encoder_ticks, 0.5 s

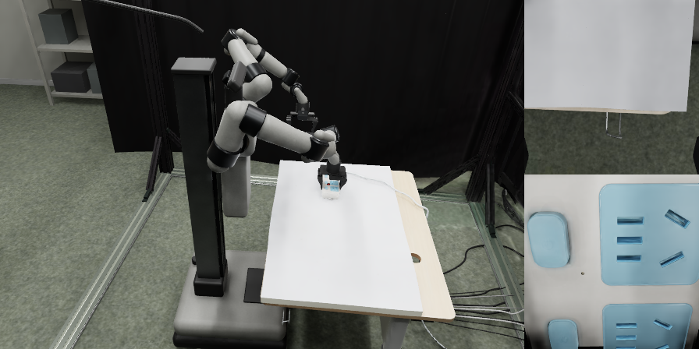R joints -65 -10 -85 -75 43 71 -23, 399 138 17, -1 1 -100, 100 -4 -1, 69. L joints -49 122 -66 -127 16 -17 -57, 272 350 150, 0 -34 -94, -100 0 0, 88. Torso joints 440. Base. Camera 216 -1313 1066, -6 82 -56, 100 7 0
1308,1935,1084,1196,2540,2853,1786,69,1494,3431,1296,606,2230,1859,1401,88,440,0,0,2048

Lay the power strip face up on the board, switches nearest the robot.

1311,1935,1083,1198,2537,2849,1787,88,1494,3432,1295,605,2229,1859,1402,90,440,0,0,2048
